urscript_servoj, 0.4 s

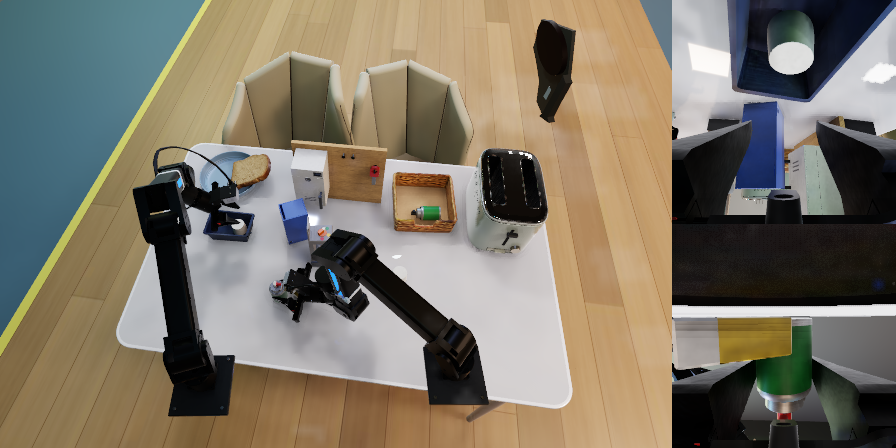R joints 50 165 63 87 -29 -10, 264 143 42, 22 94 -28, -97 23 1, 47. L joints 15 162 125 -58 41 100, 495 274 102, 7 -63 -77, 99 10 1, 54. Camera -191 -28 1101, 54 0 -84, -4 -100 -3
servoj([0.8693, 2.8809, 1.0927, 1.5145, -0.4995, -0.1734]) # right
rq_move(113) # right
servoj([0.2594, 2.8249, 2.1868, -1.0201, 0.7212, 1.7464]) # left
rq_move(91) # left

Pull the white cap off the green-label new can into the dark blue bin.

servoj([0.8735, 2.8883, 1.0967, 1.5257, -0.4789, -0.1685]) # right
rq_move(30) # right
rq_move(89) # left
